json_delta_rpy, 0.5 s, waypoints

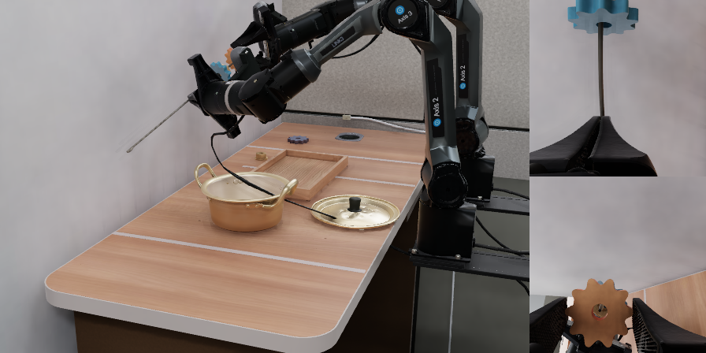R 443 -16 270, 58 75 -31, 3 -40 -92, 55. L 467 129 216, 84 -52 -15, -34 -29 -90, 3. Camera -157 1268 484, 37 -87 -31, -92 -39 0

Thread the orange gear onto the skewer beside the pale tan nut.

{"right": {"position": {"x": 1.4, "y": 9.4, "z": -3.5}, "rotation": {"roll": 0.0, "pitch": -0.3, "yaw": 0.1}, "grip": 0.15}, "left": {"position": {"x": 0.0, "y": 0.1, "z": 0.0}, "rotation": {"roll": -0.1, "pitch": 0.0, "yaw": 0.0}, "grip": 0.00}}
